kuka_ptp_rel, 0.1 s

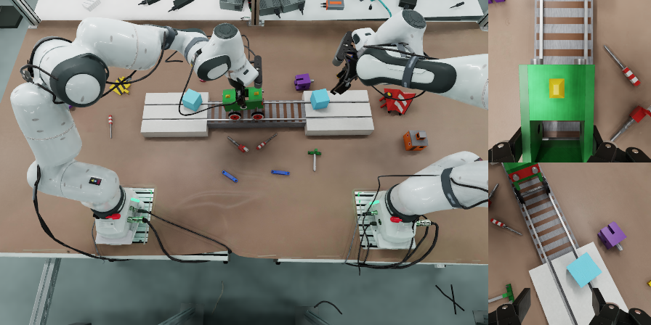R joints 28 -21 -4 -150 16 142 -53, 407 -301 264, 12 28 -95, 92 -40 0, 73. L joints -10 27 -39 -112 17 137 30, 423 44 158, 0 -13 -99, -100 -1 0, 71. Camera -248 14 1157, 36 2 -93, 1 -100 -2

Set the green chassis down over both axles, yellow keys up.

R: GRIP(72.9)
L: PTP_REL {A1 -0.57, A2 0.27, A3 0.29, A4 0.70, A5 0.42, A6 -0.88, A7 -0.43}
L: GRIP(31.1)
